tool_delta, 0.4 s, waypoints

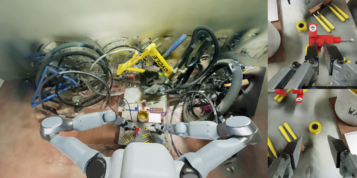R 134 1130 184, -67 73 14, 22 0 98, 44. L 5 1105 176, 67 72 -18, -26 0 -96, 11. Camera 1187, -1 89 46, 100 1 0

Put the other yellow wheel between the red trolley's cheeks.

R499502560499500500501 L500500502500500500489
